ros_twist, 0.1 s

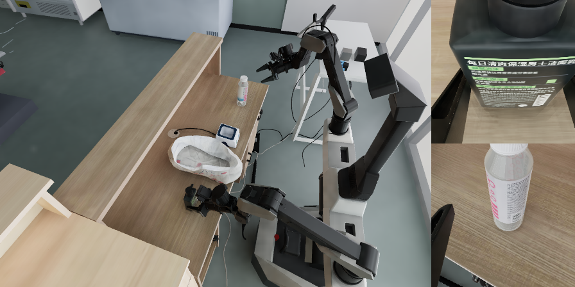R 404 -522 186, 86 38 -35, 41 -91 -1, 90. L 565 196 47, 92 -9 -38, -10 -100 0, 62. Camera 355 597 982, 16 -60 -78, -97 -25 -1

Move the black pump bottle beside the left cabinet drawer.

right_twist: {linear: {x: 0.000, y: 0.000, z: 0.000}, angular: {x: 0.00, y: 0.00, z: 0.00}}
right_gripper: {position: 0.090}
left_twist: {linear: {x: 0.022, y: 0.089, z: 0.065}, angular: {x: 0.01, y: -0.04, z: -0.32}}
left_gripper: {position: 0.022}
